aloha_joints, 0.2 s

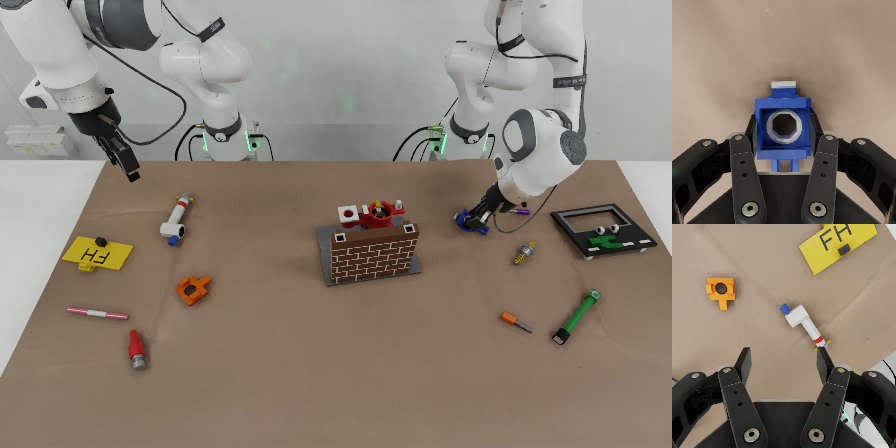R joints -3 -14 -4 -116 -1 102 39, 481 -463 296, 0 -1 -100, -70 -72 1, 66. L joints -27 -3 21 -144 -22 129 137, 400 329 29, -20 -29 -94, -82 57 0, 46. Camera 1058 -40 876, -60 1 -80, 0 100 1
[-0.480, -0.060, 0.358, -2.521, -0.380, 2.249, 2.394, 0.53, -0.061, -0.251, -0.067, -2.028, -0.017, 1.779, 0.678, 0.75]

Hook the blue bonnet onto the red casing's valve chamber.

[-0.478, -0.225, 0.308, -2.450, -0.245, 2.071, 2.137, 0.07, -0.061, -0.251, -0.067, -2.028, -0.017, 1.779, 0.678, 0.75]
